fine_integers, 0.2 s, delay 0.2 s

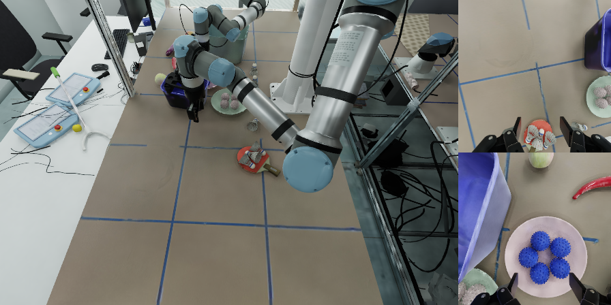R 537 -135 119, 0 -1 -100, 12 -99 1, 88. L 501 444 297, -2 -7 -100, -22 -97 7, 70. Camera 369 1119 988, 0 -58 -82, -100 -2 1
53717,-13455,11890,31285,1837,-83,8760,50111,44427,29681,30505,-3355,-137,6950

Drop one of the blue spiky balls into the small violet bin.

53512,-10352,9423,31317,1788,-45,8760,50116,44418,29686,30508,-3339,-127,7009
